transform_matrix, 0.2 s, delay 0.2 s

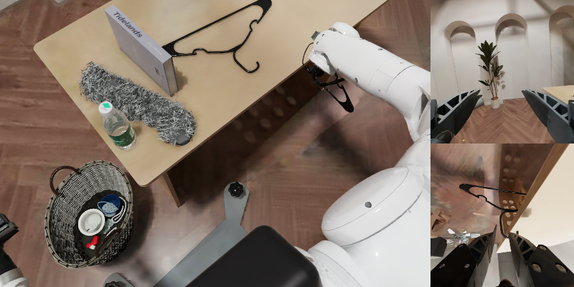R 368 -695 18, 24 -63 -74, 97 21 14, 22. L 491 310 182, 99 9 8, 10 -99 -12, 79. Camera 84 -18 809, 31 -24 -92, -61 -79 0
right matrix: -0.064 0.969 0.238 0.368 0.746 0.205 -0.634 -0.695 -0.663 0.137 -0.736 0.018; gripper: 0.022
left matrix: -0.071 0.097 0.993 0.491 -0.123 -0.989 0.087 0.310 0.990 -0.116 0.082 0.182; gripper: 0.079

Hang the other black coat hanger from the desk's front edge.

right matrix: 0.155 0.951 0.267 0.379 0.847 0.011 -0.532 -0.654 -0.509 0.308 -0.804 0.039; gripper: 0.024
